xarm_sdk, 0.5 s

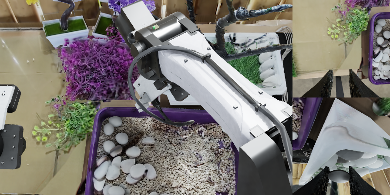R 418 -87 132, 38 -42 -82, 86 50 14, 31. L 251 234 169, 36 -12 -93, -8 -99 10, 26. Camera 36 6 762, 46 0 -89, 0 -100 0
right.set_servo_cartesian([418.0, -86.8, 131.7, 170.3, 33.5, 114.6])
right.set_gripper_position(280)
left.set_servo_cartesian([251.2, 234.0, 169.3, 174.0, -21.3, -2.5])
left.set_gripper_position(233)

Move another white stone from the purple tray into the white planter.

right.set_servo_cartesian([423.6, -91.2, 135.9, 169.4, 36.0, 114.3])
right.set_gripper_position(0)
left.set_servo_cartesian([251.3, 233.9, 169.3, 173.9, -21.3, -2.5])
left.set_gripper_position(234)
